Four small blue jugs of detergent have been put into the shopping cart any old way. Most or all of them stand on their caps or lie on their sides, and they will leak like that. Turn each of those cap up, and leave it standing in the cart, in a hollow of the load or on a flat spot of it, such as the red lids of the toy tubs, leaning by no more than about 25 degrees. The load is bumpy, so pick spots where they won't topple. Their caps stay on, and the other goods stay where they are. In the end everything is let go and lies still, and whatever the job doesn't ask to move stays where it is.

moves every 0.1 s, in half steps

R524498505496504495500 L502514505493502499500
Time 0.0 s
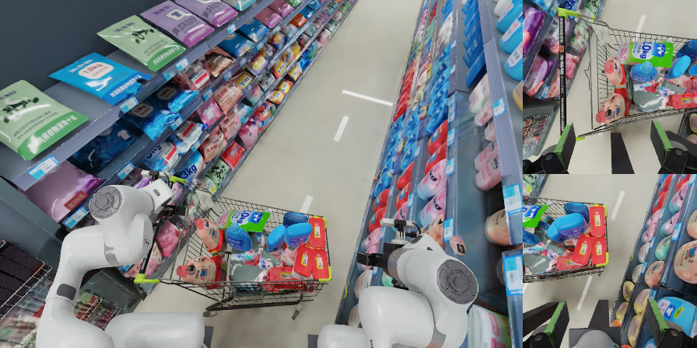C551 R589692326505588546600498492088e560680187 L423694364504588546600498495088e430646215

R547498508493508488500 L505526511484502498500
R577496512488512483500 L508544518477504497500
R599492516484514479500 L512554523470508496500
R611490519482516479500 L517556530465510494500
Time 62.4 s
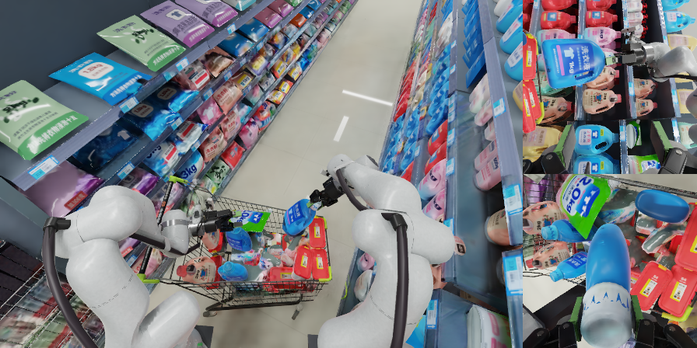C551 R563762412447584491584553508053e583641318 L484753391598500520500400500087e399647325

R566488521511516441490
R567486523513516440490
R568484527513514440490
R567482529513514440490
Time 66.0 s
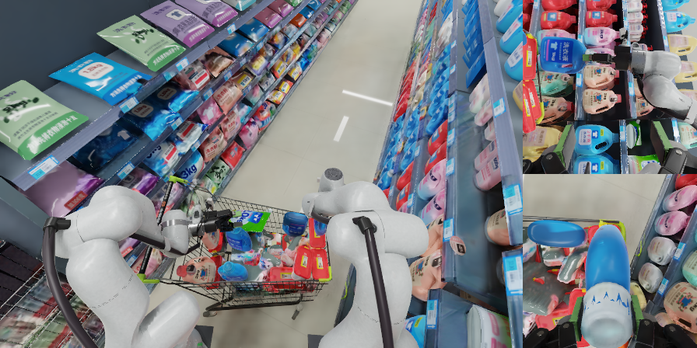C551 R580779415510599511599491491053e568641319 L484753391598500520500400500087e399647325

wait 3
R500508500
R501518497
R500536496501498502490
R501552497
R499556503
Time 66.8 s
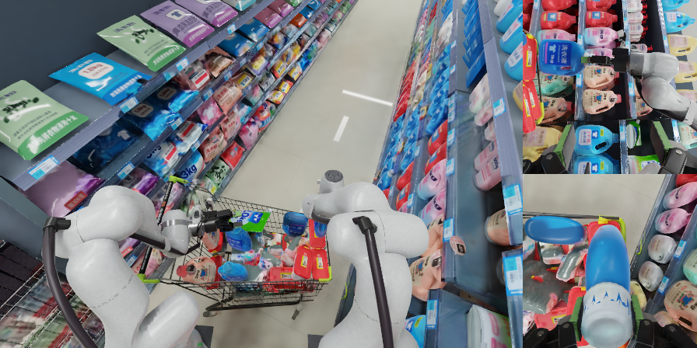C551 R580782413510599510599491491053e568641319 L484753391598500520500400500087e399647325

R499556507503496503490
R497550512
R497542514
R498536516
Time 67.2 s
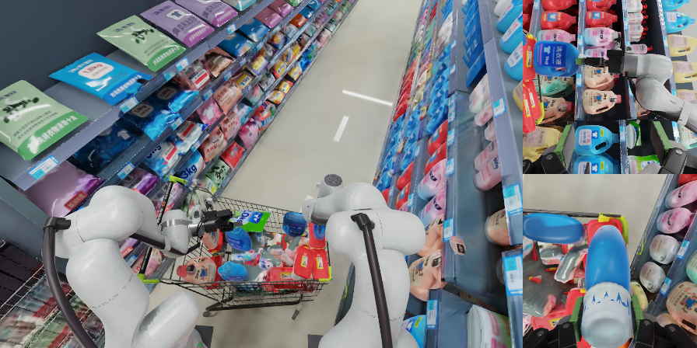C551 R580786412509599510599492491053e568643321 L484753391598500520500400500087e399647325

R498534516
R498534516
R498534516
R498536516
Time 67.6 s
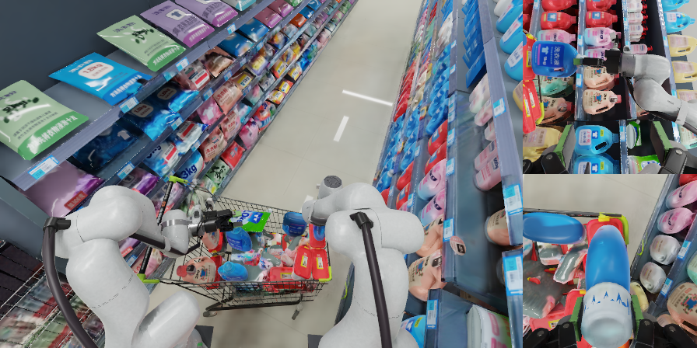C551 R580788412509599510599492491053e568644322 L484753391598500520500400500087e399647325

R499538518
R499534518
R499528518
R498524520501498502524
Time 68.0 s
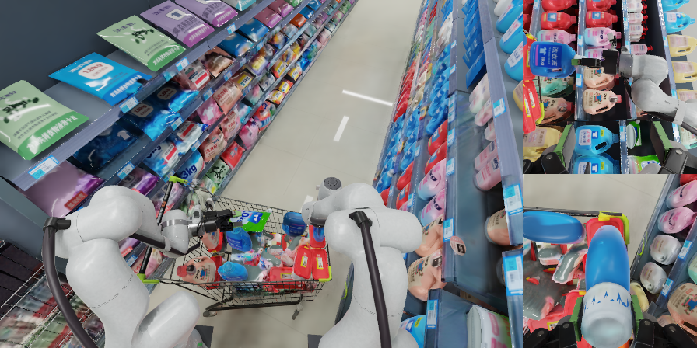C551 R580790412509599510599492492053e568645323 L484753391598500520500400500087e399647325

R498520520503498501524
R498520520503498501524
R498522516501498502518
R498532501496498502506
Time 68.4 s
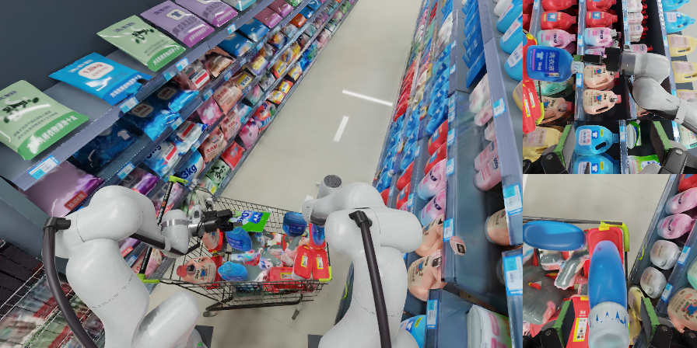C551 R580788415509599513599492492076e569645324 L484753391598500520500400500087e399647325

R499536492
R499534492
R498526496
R496514502
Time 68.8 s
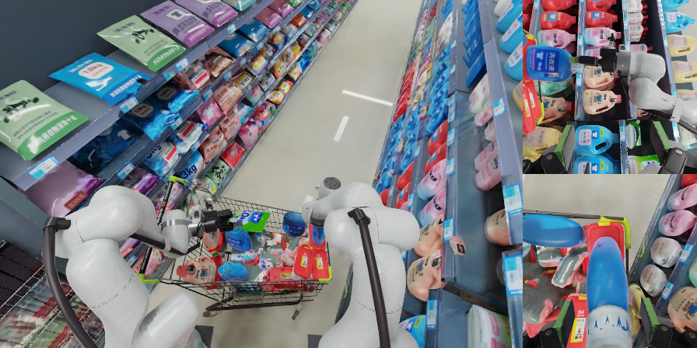C551 R580793414509599510599492493076e569647325 L484753391598500520500400500087e399647325

R497502503
R497496503
R498492501
R499494498
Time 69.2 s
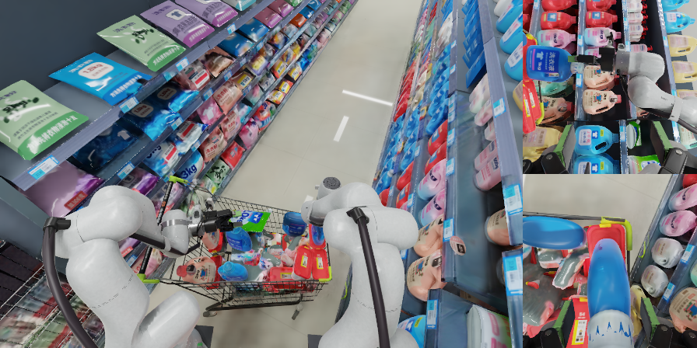C551 R580793415508599511599492493076e569648326 L484753391598500520500400500087e399647325

R500494496
R500496496
R500496496
R499476494
R497456493
R495416489
R494384481
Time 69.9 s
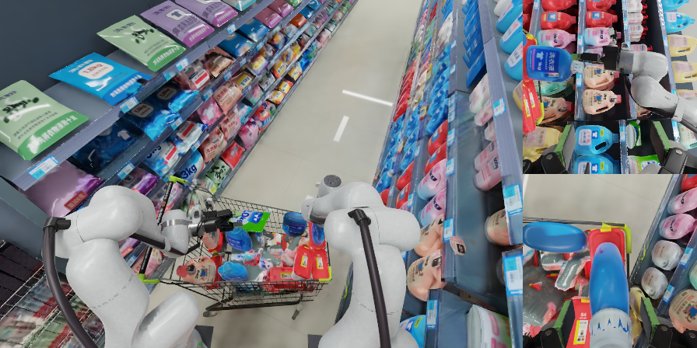C551 R580788417508599513599493492076e569645324 L484753391598500520500400500087e399647325

R485376476496492500512
R478382475493484499512
R467422484489470496511
R461462495489458494500
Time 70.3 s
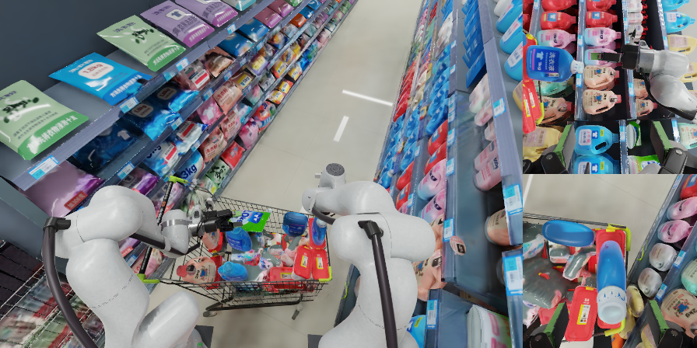C551 R576772417507599512600493502088e569638316 L484752391598500520500400500087e399647325

R458494509486452493500
R459508522485448491500
R464512533484446489500
R468516542486444489500
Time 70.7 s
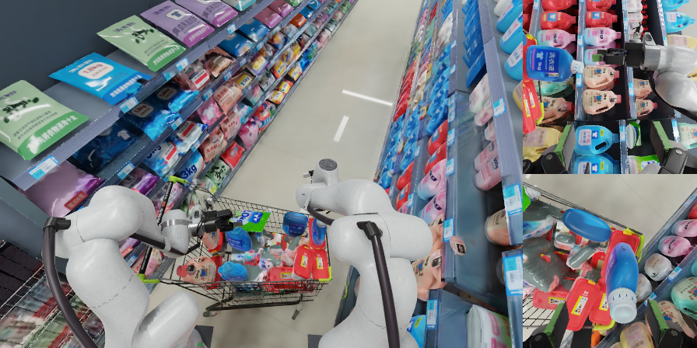C551 R568771419505599509596493528088e568639316 L484752391598500520500400500087e399647325

R472520547486444489500
R473520549486446489500
R475520548486446489500
R473520549486446489500
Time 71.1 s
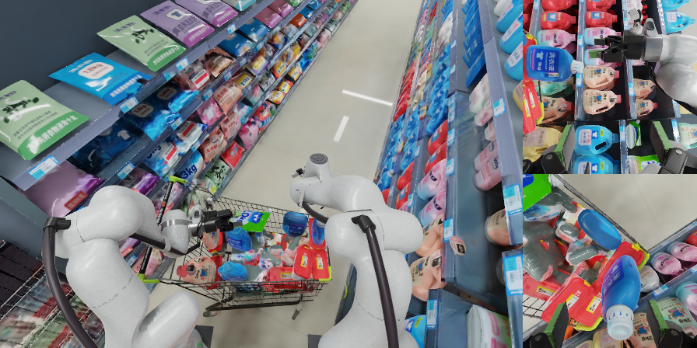C551 R561772424505600506583492555088e567643321 L484752391598500520500400500087e399647325

R475522548486444489500
R477526547486444489500
R481534546486446489500
R483540542488446488500
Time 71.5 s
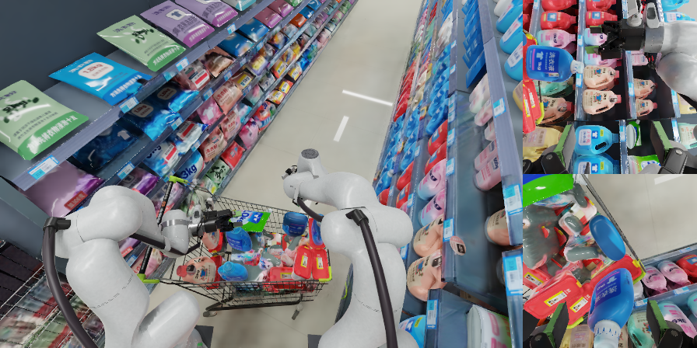C551 R555774429506600503564494577088e566648326 L484753391598500520500400500087e399647325

R489552540488446488500
R494564535488446488500
R504582529488448488500
R510596524488450488500
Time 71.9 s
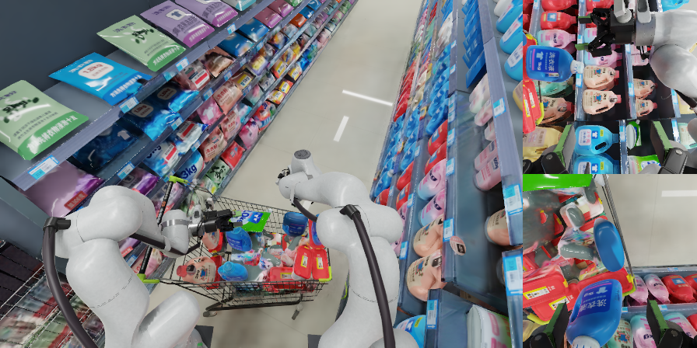C551 R552782433509600500540496591088e566656332 L484753391598500520500400500087e399647325

R517584519489462490500
R518588516492468491500
R518590516494472492500
R518588516496472491500
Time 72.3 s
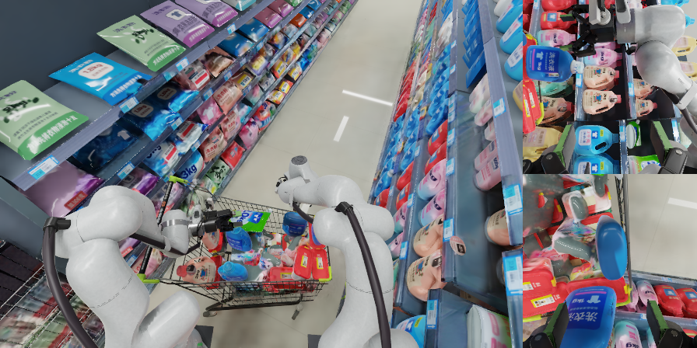C551 R552795433511599497524500597088e566664337 L484753391598500520500400500087e399647325

R516596517497478493500
R515602515499484494500
R515604515500490496500
R515584515502494495500
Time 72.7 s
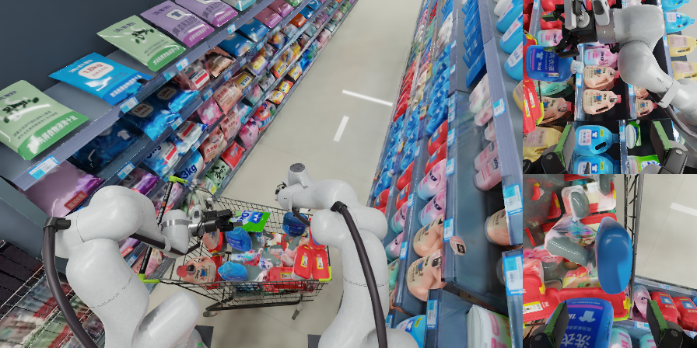C551 R553808433511599496517502599088e566673341 L484753391598500520500400500087e399647325

R516574517502496495500
R516562517501496493500
R515554515503496492500
R515550515503496492500
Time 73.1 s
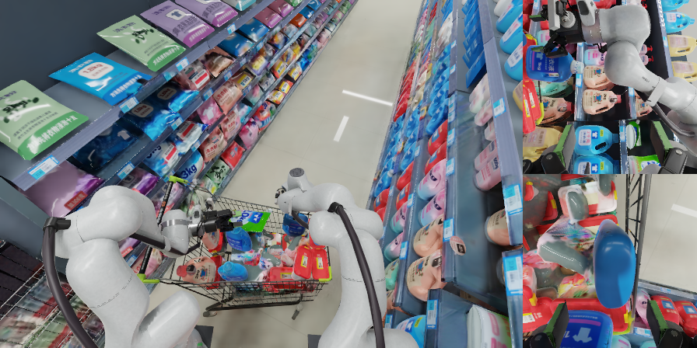C551 R553816433511599496516502599088e566679343 L484752391598500520500400500087e398647325

R516546512503498492500
R516540512503498492500
R516536512503498492500
R516532512503498492500
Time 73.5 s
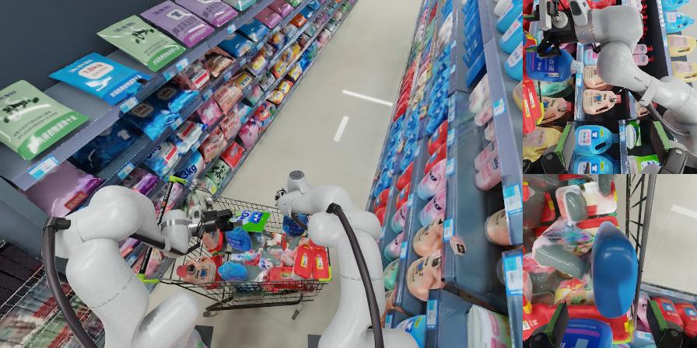C551 R553821433510599496516502599088e566683344 L484752391598500520500400500087e398647325

R518532512503498492500
R518532512503498492500
R518528512502498490500
R517522510502498490500
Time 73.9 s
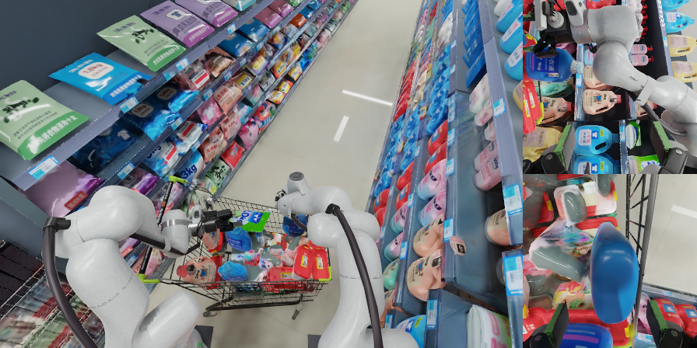C551 R553823433510599496516502599088e566685345 L484752391598500520500400500087e398647325

R516518511502498490500
R516514511502498490500
R515512509502498490500
R517512508502498490500
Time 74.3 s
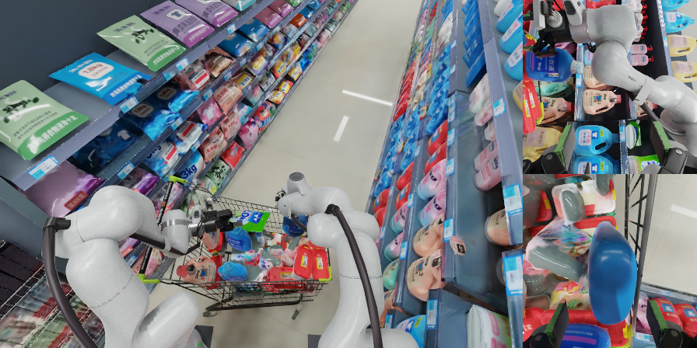C551 R554824434511599497515501599088e566686345 L484752391598500520500400500087e398647325

R513512505501498493500
R508508503
R503504503
hold
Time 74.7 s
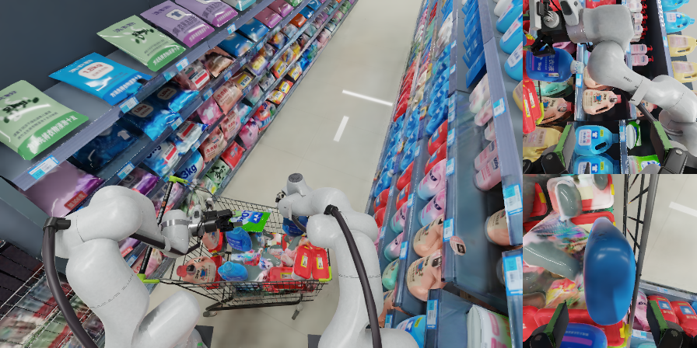C551 R555825435514599498514501599088e566687345 L484752391598500520500400500087e398647325

hold
R499496498
R500498496
R502498495
R502498495
R502498495
R500498496
R500498496
R500504496
R498512496
R499524498
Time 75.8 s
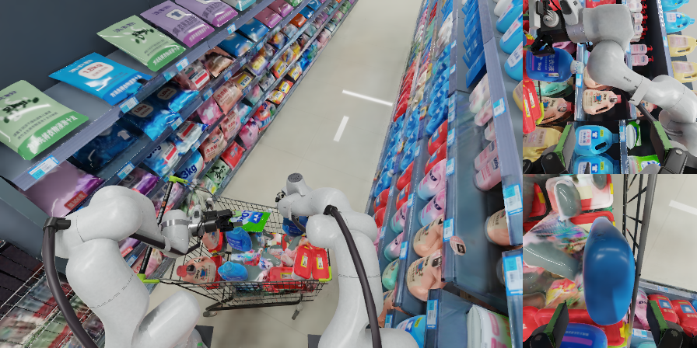C551 R555826435514599497515501599088e565688345 L484752391598500520500400500087e398647325

R499538498
R498540501
R498536505
R497532512
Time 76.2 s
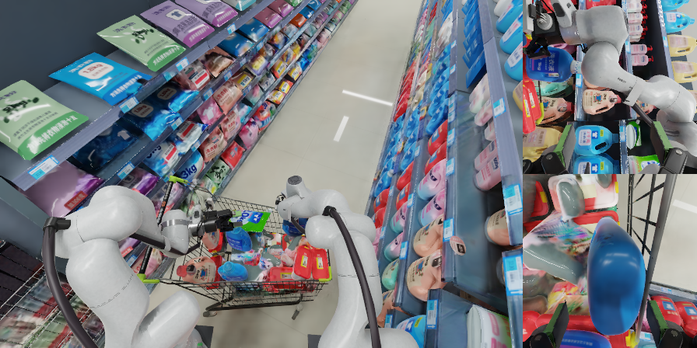C551 R555830433514599496515502599088e565690346 L484752391598500520500400500087e398647325

R497528514
R496520515
R497514514
R497510514
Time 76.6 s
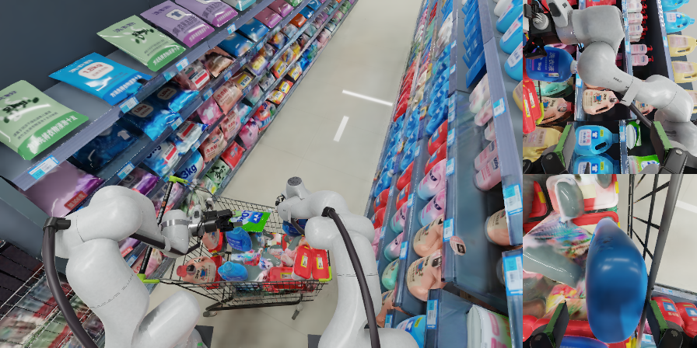C551 R555832433514599496515502599088e565693346 L484752391598500520500400500087e398647325

R497506512
R497506512
R497506512
R496508506
R495508498
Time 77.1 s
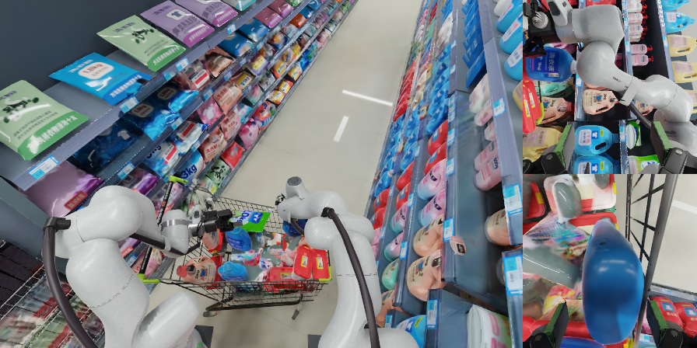C551 R555833434514599497515501599088e565693346 L484752391598500520500400500087e398647325

R495506485
R495502478
R496498471
R498496475
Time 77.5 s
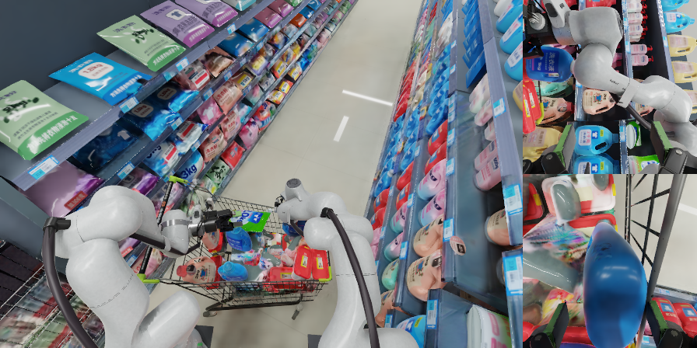C551 R554834434514599498514500599088e564694346 L484752391598500520500400500087e398647325

R499492468
R498490461
R496490456
R496490451
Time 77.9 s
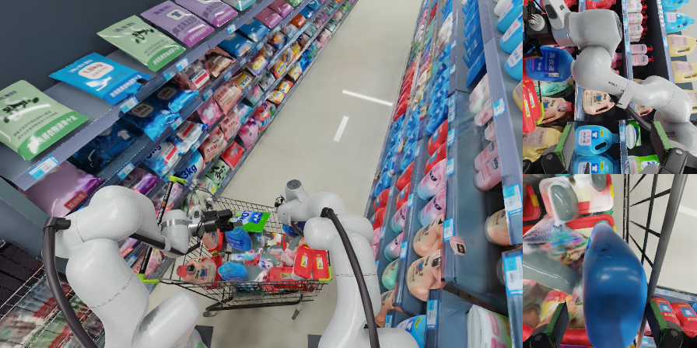C551 R554834434514599500514498599088e564693346 L484752391598500520500400500087e398647325

R496488451
R495488450493500499500
R495488450493502499500
R495488450491502500500
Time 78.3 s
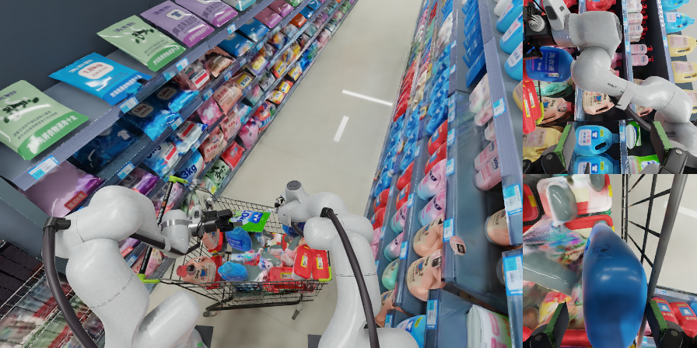C551 R554835434514599501515497599088e564693346 L484752391598500520500400500087e398647325

R495488450491500500500
R495488450491500500500
R495488450491500500500
R495488450491500500500
R495488450491500500500
R495488450491500500500
R495488450491500500500
R495488450491500500500
R495488450491500500500
R500500500500500500500
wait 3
R500498500
R502496499
R502490499496500500500
R502486499494500501500
R503482497492500501500
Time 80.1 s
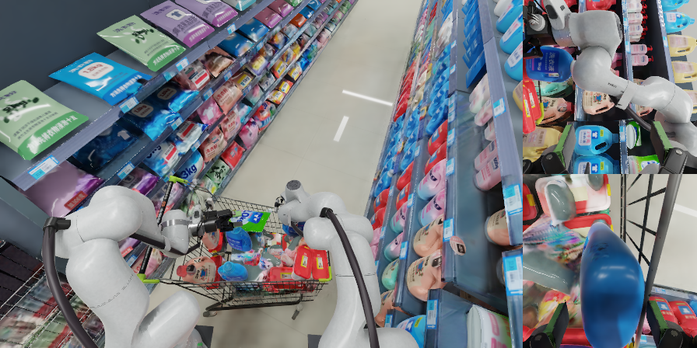C551 R555834434515599501515496599088e564693346 L484752391598500520500400500087e398647325

R502480495490500502500
R499484492490500502500
R496486491493500503500
R493490490493500505500
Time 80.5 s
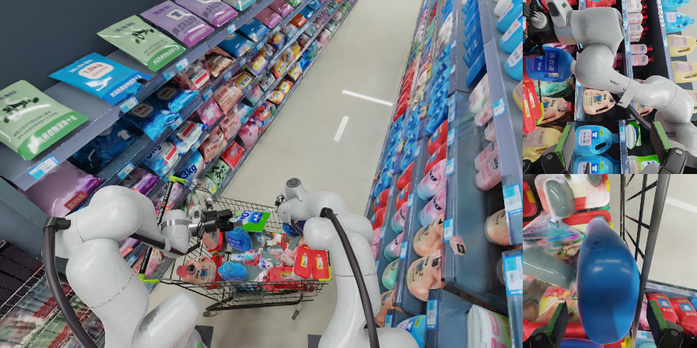C551 R556833435516599500515497599088e564693346 L484752391598500520500400500087e398647325

R493492488493500505500
R493492484493500505500
R491492480493500505500
R491492475493500505500
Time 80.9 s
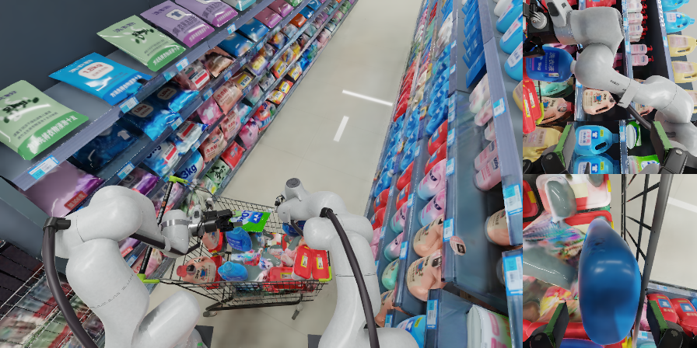C551 R555833435516599500515498599088e564693346 L484753391598500520500400500087e398647325

R492492471495500504500
R493492468495500504500
R493490464495500504500
R491488465
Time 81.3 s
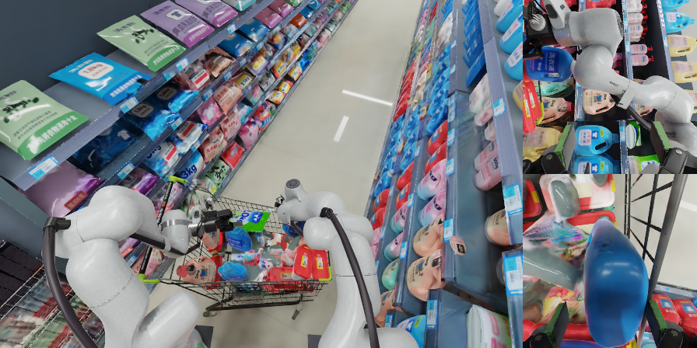C551 R555834433516599498515499599088e564693346 L484753391598500520500400500087e398647325

R491486465
R491486469
R492486473
R493486475
